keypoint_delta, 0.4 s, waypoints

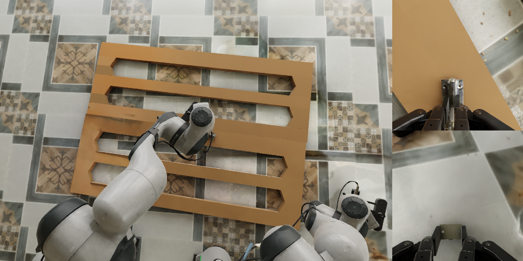R 665 981 -232, 55 82 -17, -31 1 -95, 33. L -21 955 122, 0 100 1, 63 -1 78, 12. Camera 1003, -6 99 12, 100 6 0

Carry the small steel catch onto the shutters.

R475431517467514471487513534 L405452507494499488503499512
